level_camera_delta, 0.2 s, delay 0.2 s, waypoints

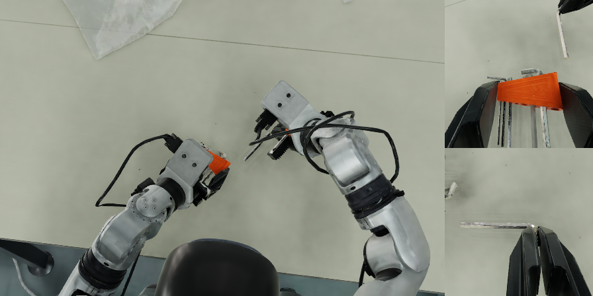R 88 980 347, -45 81 37, 65 2 76, 4. L -17 988 299, 56 54 63, 75 -1 -66, 50. Camera 1048, 0 95 31, 100 0 0

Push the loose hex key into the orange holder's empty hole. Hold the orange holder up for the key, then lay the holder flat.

R495493503502501501496 L508497498501501500458
